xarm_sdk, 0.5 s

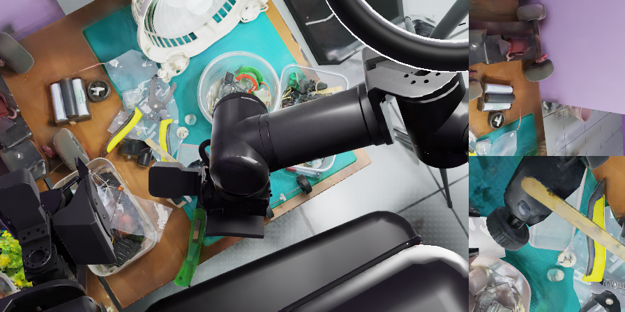R 359 -60 34, 37 -24 -90, 77 -47 44, 27. L 465 213 180, 80 -16 -59, -19 -98 0, 105. Camera 168 58 1246, 16 -9 -98, -51 -86 0
right.set_servo_cartesian([359.3, -59.9, 33.8, 153.8, 0.8, 58.1])
right.set_gripper_position(222)
left.set_servo_cartesian([464.5, 213.3, 180.3, 179.7, -54.1, -10.7])
left.set_gripper_position(850)

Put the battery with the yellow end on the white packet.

right.set_servo_cartesian([361.4, -60.6, 34.7, 153.7, 0.9, 58.3])
right.set_gripper_position(0)
